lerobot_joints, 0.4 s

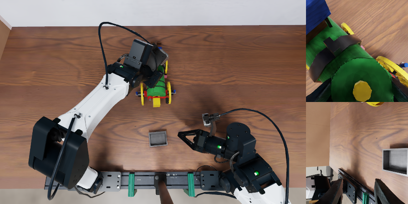R joints 23 29 17 -23 -38 55, 154 -76 173, 37 82 -43, 3 -47 -88, 30. L joints -25 102 76 -27 10 13, 402 20 170, 47 -40 -79, -67 -74 -2, 52. Camera 56 27 794, 34 0 -94, 0 -100 0
{"right_j1.pos": 23.2, "right_j2.pos": 28.6, "right_j3.pos": 17.4, "right_j4.pos": -22.6, "right_j5.pos": -38.4, "right_j6.pos": 55.2, "right_grip.pos": 32, "left_j1.pos": -25.1, "left_j2.pos": 101.6, "left_j3.pos": 75.8, "left_j4.pos": -27.3, "left_j5.pos": 9.9, "left_j6.pos": 12.8, "left_grip.pos": 56}

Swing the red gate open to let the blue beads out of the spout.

{"right_j1.pos": 23.2, "right_j2.pos": 28.6, "right_j3.pos": 17.4, "right_j4.pos": -22.7, "right_j5.pos": -38.4, "right_j6.pos": 55.2, "right_grip.pos": 32, "left_j1.pos": -27.6, "left_j2.pos": 95.9, "left_j3.pos": 69.3, "left_j4.pos": -26.8, "left_j5.pos": 8.4, "left_j6.pos": 11.0, "left_grip.pos": 39}
